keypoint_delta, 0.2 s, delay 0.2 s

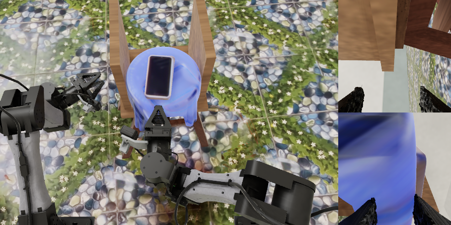R -23 672 299, -1 2 100, 1 -100 2, 35. L -250 864 516, 80 1 60, 0 100 -2, 57. Camera 1288, 1 91 41, 100 -1 0

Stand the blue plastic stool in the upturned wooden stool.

R492492562487453501489523498 L500500500500495500500504500
